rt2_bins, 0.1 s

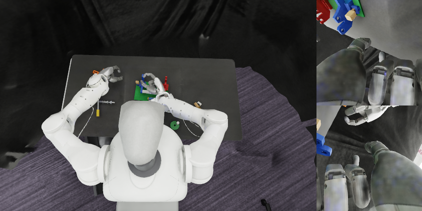R 503 29 145, 37 92 -10, -89 39 23, 28, tips -39 -80 197, -36 -115 195, -17 -77 100, 3 -78 93, 23 -84 83. L 565 183 88, 18 -53 -83, 90 43 -8, 34, tips -46 73 199, -44 116 199, -20 75 101, 1 77 96, 18 80 85. Camera -9 -42 1240, 30 -2 -95, -2 -100 1

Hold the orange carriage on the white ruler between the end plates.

0 128 128 128 128 128 128 177 128 128 128 128 128 128 128 128 128 128 128 128 128 128 128 130 132 129 131 130 134 157 128 128 128 128 128 128 128 128 128 128 128 128 128 128 128
